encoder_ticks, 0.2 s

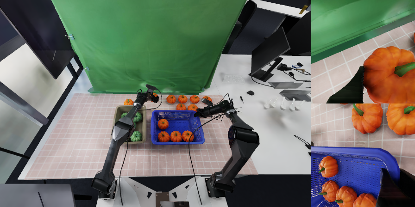R joints -14 113 -82 40 62 -29, 427 -272 92, 25 51 -82, 1 -85 -53, 18. L joints -21 145 -135 -7 40 9, 613 53 80, 62 -30 -72, -44 -90 -1, 77. Camera -68 57 852, 62 -3 -78, -1 -100 3
1886,3332,1115,2507,2754,1720,18,1814,3697,514,1972,2505,2154,77

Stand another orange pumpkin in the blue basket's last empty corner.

1886,3332,1115,2507,2754,1720,13,1761,3626,574,2019,2523,2098,71
